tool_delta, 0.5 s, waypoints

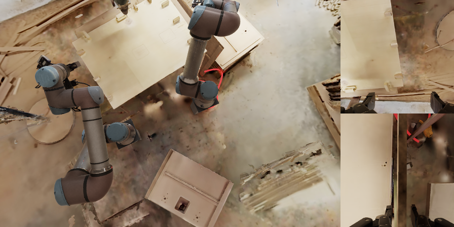R 219 1469 939, -20 97 -16, -76 -26 -59, 32. L -526 1026 389, -19 87 45, -91 2 -42, 88. Camera 1894, 0 99 15, 100 0 0

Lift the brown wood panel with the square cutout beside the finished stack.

R500501520500500500501
